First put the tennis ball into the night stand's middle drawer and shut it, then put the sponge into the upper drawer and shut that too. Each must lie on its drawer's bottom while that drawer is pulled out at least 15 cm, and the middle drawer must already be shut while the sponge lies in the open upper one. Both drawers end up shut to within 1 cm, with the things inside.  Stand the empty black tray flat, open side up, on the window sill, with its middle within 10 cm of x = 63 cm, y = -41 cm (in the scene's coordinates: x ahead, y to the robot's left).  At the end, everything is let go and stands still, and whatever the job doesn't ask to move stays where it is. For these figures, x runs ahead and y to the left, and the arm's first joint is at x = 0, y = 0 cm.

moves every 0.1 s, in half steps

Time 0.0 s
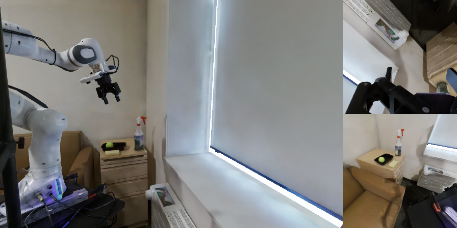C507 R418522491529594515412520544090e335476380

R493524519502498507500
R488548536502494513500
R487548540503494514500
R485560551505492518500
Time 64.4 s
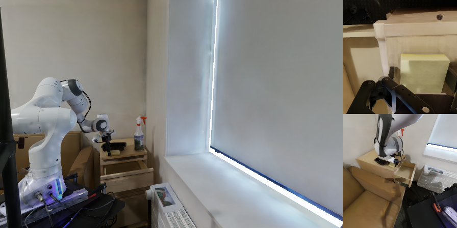C507 R372637599514599505467499594082e341505501

R500494492
R500496492
R501498490
R500500492
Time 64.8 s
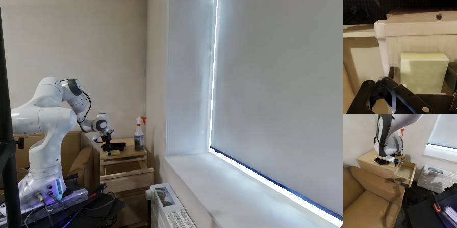C507 R372636598513599505467499594082e341504501

R500500494
R498500496
hold
hold
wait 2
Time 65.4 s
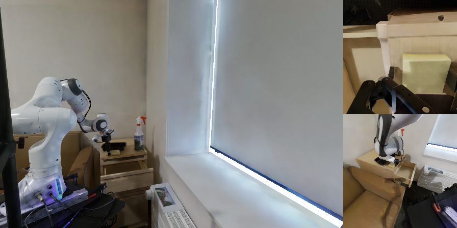C507 R371636598513599505467500594082e341504501

hold
hold
hold
R503500500499500499460
R503500500499500499460
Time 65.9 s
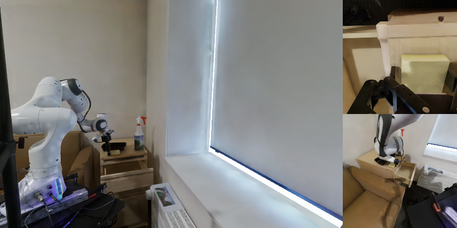C507 R371636598513599505467500594078e341504501

R503500500499500499460
R501500501500500500460
R501500501500500500460
R500500503500500500460
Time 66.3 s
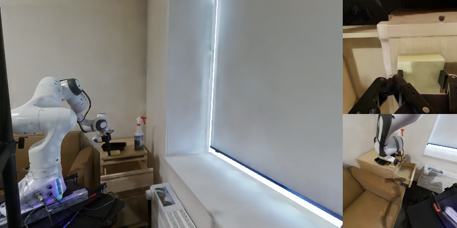C507 R371636597513599505467500594058e341504500

R500500503500500500460
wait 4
R509474484500492500490
R519448465500484500490
R534444441500480500490
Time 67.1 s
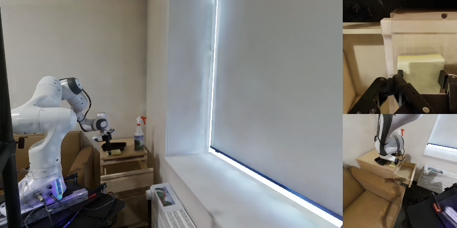C507 R373633596513599505463501593058e341501499

R544450421500478500490
R550462409500478500490
R539476424503482500490
R539486424503482500490
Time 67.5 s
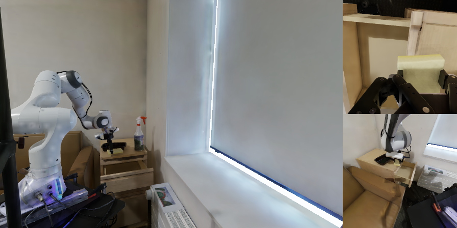C507 R380628586512599504455502589058e344492495

R543492422506482500490
R550496418506480500490
R540496431506484500490
R538504434506482503490e553458479
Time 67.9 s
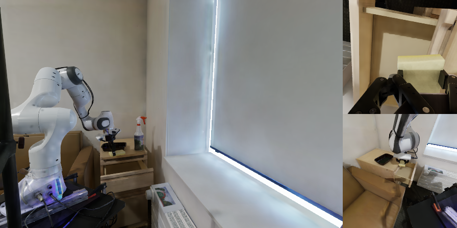C507 R387629576513599504449503586058e347487492

R536514435506478503490e559464484
R543522431506474503490
R538516445506478500490
R529534464506478500490
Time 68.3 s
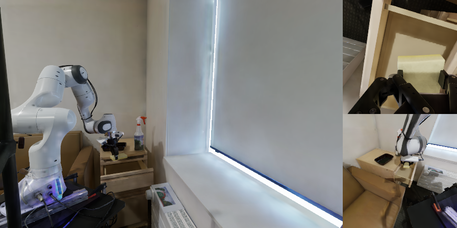C507 R394632566511599505441502580058e354484492

R516554483506474500490
R513576493506472500490
R514568500507478498490
R514580508506480497490
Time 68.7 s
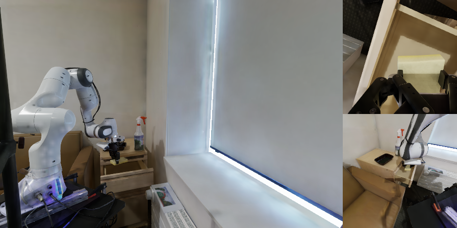C507 R396641562509599507431501572058e361488495

R510588518506480497490
R508590527506480497490
R508598529507486496490
R508604529507490496490
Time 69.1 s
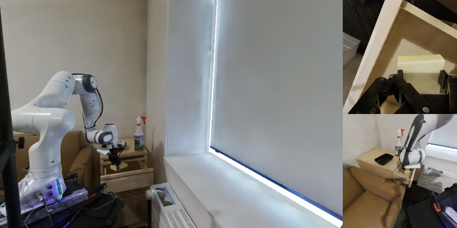C507 R396650562508599507426501567058e364494499

R508608527508494497490
R506610525507496498490
R508582524507498498490
R509574525507498498490
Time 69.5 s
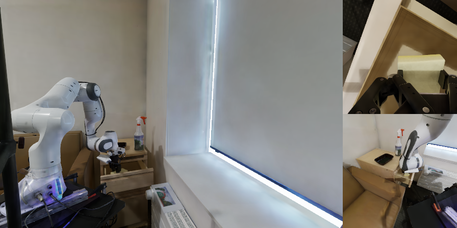C507 R396665562508599507425502566058e367506505

R506568525507498498490
R504564525507498498490
R503552523508498497490
R505548521508498497490
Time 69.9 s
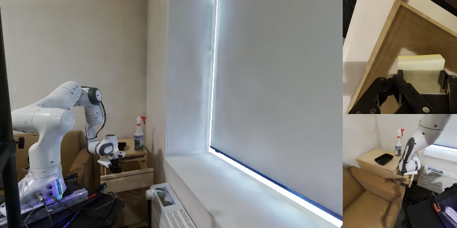C507 R397672563509599507425502566058e367512507

R503544520507498498490
R503540520507498498490
R505538518508498500490
R503536517508498500490
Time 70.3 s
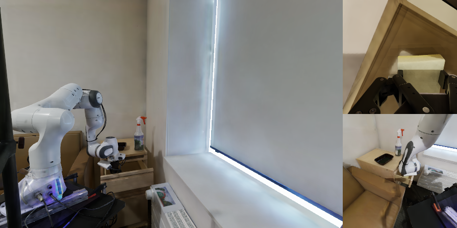C507 R397676564509599507425502566058e368516508

R503534517507498498490
R505534515507498498490
R503532517507498498490
R502526516507498498490
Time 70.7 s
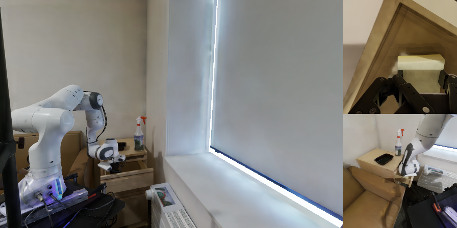C507 R397679564508599507425502566058e368519508

R502520516507498498490
R502516516507498498490
R502514516507498498490
R502512516507498498490
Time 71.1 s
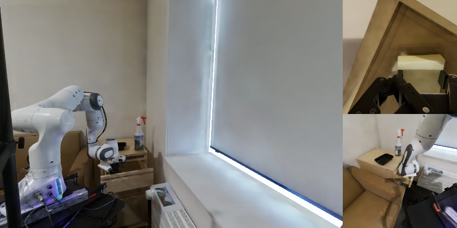C507 R397680564509599507425502566058e368520509

R502512513507498498490
R502512510507500498490
R503510506
R502506504
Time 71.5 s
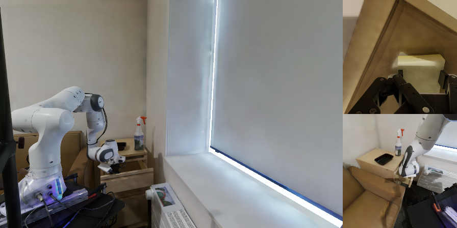C507 R397681565509599510424500565058e369522509

hold
hold
hold
hold
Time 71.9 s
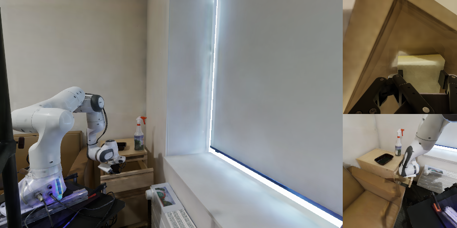C507 R397681566509599511424500565058e370522509

hold
hold
R499500499500500500524
R499500499500500500524
R500500497500500500524
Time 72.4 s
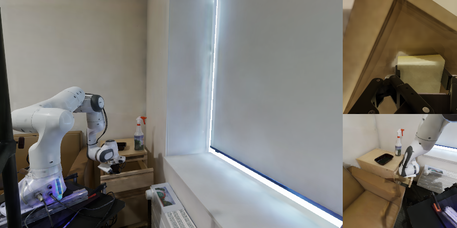C507 R397681566509599511424500565071e370522509

R501498499500500500516
R501498499500500500507
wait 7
R499470499
R499440499
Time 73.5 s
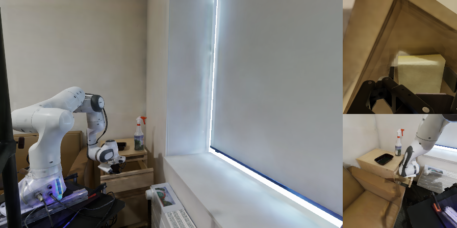C507 R397681566509599511424500565082e370521509

R498406493502498504460
R498378484505496510460
R498348470509488520460
R499330458514480529460
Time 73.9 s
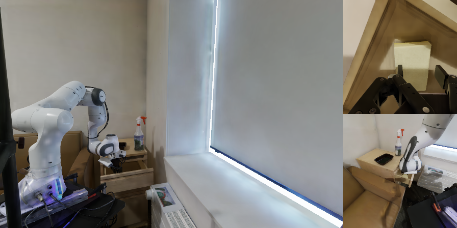C507 R397667568504599516423493564053e376510504

R503364456511482524460
R515380434512480525460
R509420435508484518467
R505428422511480524477
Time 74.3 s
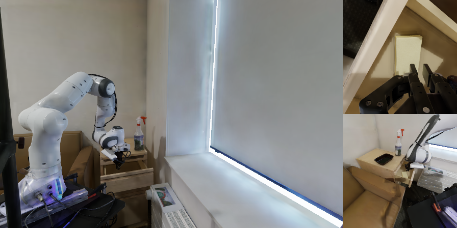C507 R400650563490597523422478558013e396495491

R501444435509482517487
R511458425510482518500
R520470412510482518500
R524482399513480521500
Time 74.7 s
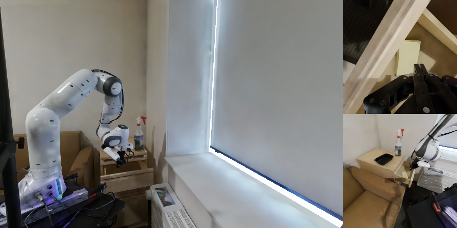C507 R403645556480594528421468552005e410491479

R519490413509484517500
R516506416511482521495
R509518418511480524514
R509526415512478528500
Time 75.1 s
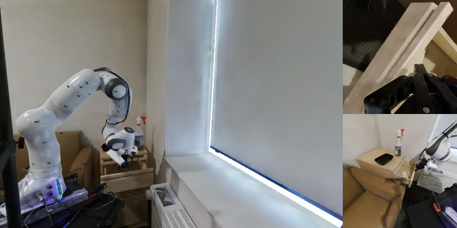C507 R410643542470589533421457543009e426493460

R502524433511484524500
R497546448512482525491
R488566461515480528486
R485578472516478532489
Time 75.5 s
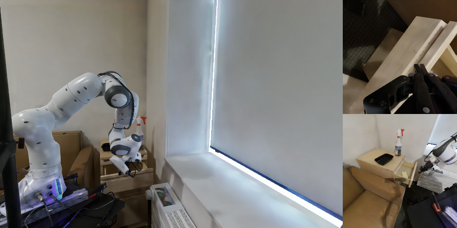C507 R413647533460585535423448536006e434500447

R486594489518480531500
R486606500516482529500
R482614508515482528500
R472600523513484524496
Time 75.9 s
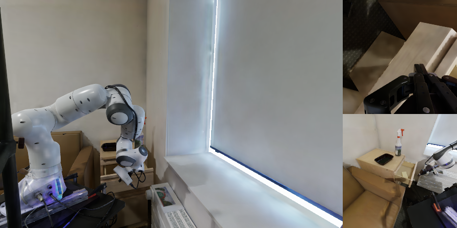C507 R413660531446575539428435525004e442518440

R469584536511486521514
R467558541506488514500
R467538541502490510500
R467524541500490506491
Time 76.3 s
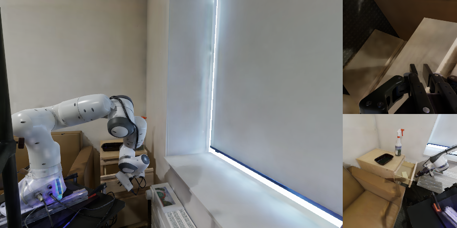C507 R411667536442570541432430522019e444530441

R466514539499490504486
R463512545497492506490
R460512551496492504500
R451512569496494507500
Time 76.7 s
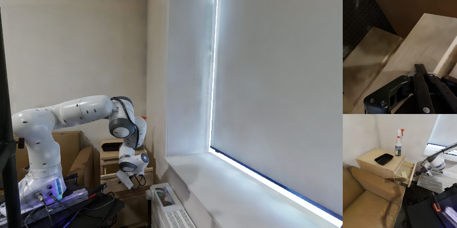C507 R409668542441570540430431519004e443531445

R445512588496496507500
R439512599496496507496
R446512584496498507514
R446512584496498507500
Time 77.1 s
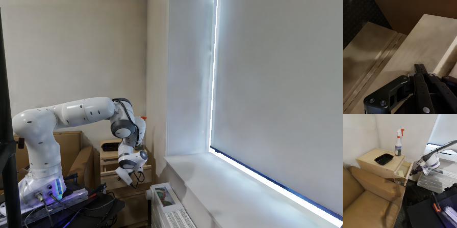C507 R404668554441570539430431518010e441534455

R446512586496500507500
R442512594496500507491
R446512581496498507486
R446514584497498506490
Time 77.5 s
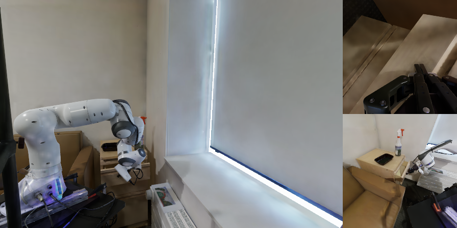C507 R399667566440570540430430518005e437536463

R451516581496498504500
R453516574495500506500
R457516566495500506500
R459516558496498507496
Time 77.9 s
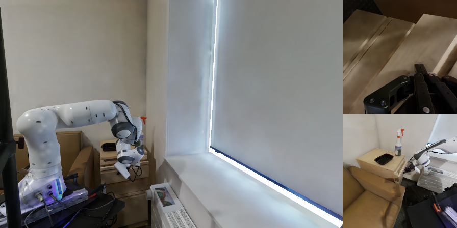C507 R396667575441570540430431519004e434539470

R466516539496498507514
R468516531496498507500
R470514526496498507500
R465512525496498507491e473508540
